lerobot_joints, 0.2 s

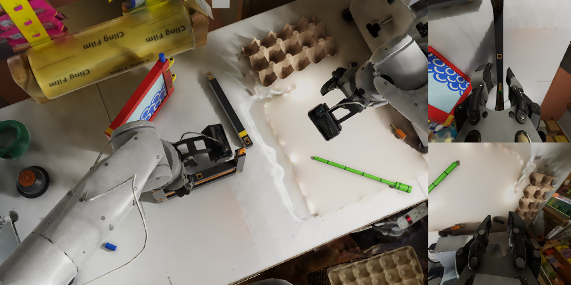R joints 69 -36 -72 -91 -65 -56 -7, 474 -399 121, 28 13 -95, 91 26 31, 35. L joints 139 81 -146 -80 -22 -35 -48, 431 -34 118, 1 -27 -96, -100 5 -2, 26. Camera 200 2 1063, 28 -12 -95, -39 -92 0
{"right_j1.pos": 69.1, "right_j2.pos": -36.3, "right_j3.pos": -72.2, "right_j4.pos": -90.8, "right_j5.pos": -64.9, "right_j6.pos": -56.4, "right_j7.pos": -7.4, "right_grip.pos": 29, "left_j1.pos": 139.3, "left_j2.pos": 81.2, "left_j3.pos": -145.6, "left_j4.pos": -80.3, "left_j5.pos": -21.7, "left_j6.pos": -34.9, "left_j7.pos": -48.3, "left_grip.pos": 22}

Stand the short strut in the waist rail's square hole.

{"right_j1.pos": 69.0, "right_j2.pos": -38.4, "right_j3.pos": -76.0, "right_j4.pos": -91.2, "right_j5.pos": -76.9, "right_j6.pos": -50.8, "right_j7.pos": -15.6, "right_grip.pos": 30, "left_j1.pos": 139.3, "left_j2.pos": 81.2, "left_j3.pos": -145.6, "left_j4.pos": -80.3, "left_j5.pos": -21.7, "left_j6.pos": -34.9, "left_j7.pos": -48.3, "left_grip.pos": 22}
